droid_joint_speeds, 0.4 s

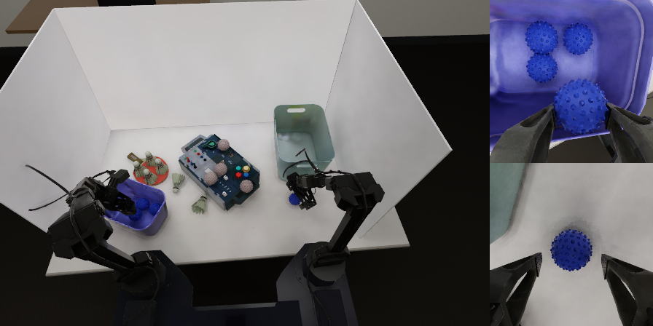R joints 4 6 52 -2 21 71, 292 -269 55, 17 1 -99, -90 -41 -16, 70. L joints 34 -7 45 -16 60 63, 223 384 155, 2 -26 -96, -39 -89 23, 48. Camera -186 -22 1054, 55 -3 -83, -6 -100 0

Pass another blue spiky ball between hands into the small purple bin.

[-0.01, 0.24, -0.03, -0.02, -0.22, 0.01, 0.00, -0.17, 0.50, 0.24, -0.26, -0.73, 0.19, 0.48]
